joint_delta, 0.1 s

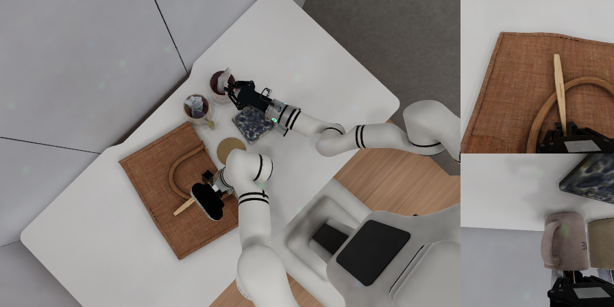R joints 37 121 -145 -35 -90 40 329, 544 -96 109, 95 22 -23, -24 97 -5, 12. L joints -81 -117 156 28 -69 -72 221, 386 161 44, 12 36 -93, 99 -12 9, 17. Camera 369 82 916, 5 -5 -100, -73 -69 0

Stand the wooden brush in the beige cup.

R500500499500499501500488 L501499499497501503503501
